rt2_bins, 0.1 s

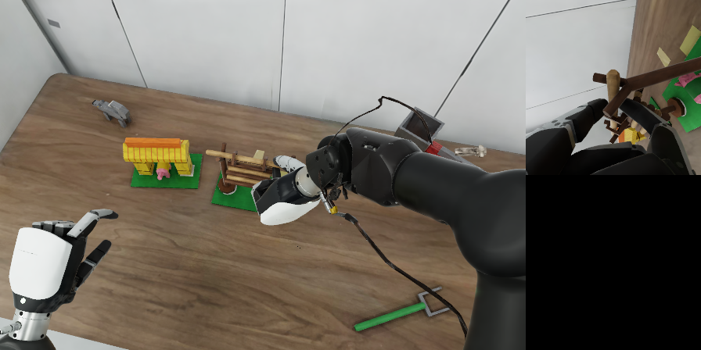R 526 15 138, 76 59 -27, -33 1 -94, 10, tips -6 141 175, -4 171 170, -12 129 110, -34 125 105, -51 127 109. L 329 257 158, 66 -37 -66, 65 -17 74, 45, tips 55 123 171, 51 189 164, 41 132 105, 62 129 97, 78 128 96. Camera 169 -42 764, 46 10 -88, 22 -98 0

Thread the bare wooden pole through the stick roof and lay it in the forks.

0 128 128 128 128 128 128 217 128 128 128 128 128 128 128 128 128 128 128 128 128 128 128 128 128 128 128 128 128 129 128 128 128 128 128 128 128 128 128 128 128 128 128 128 128
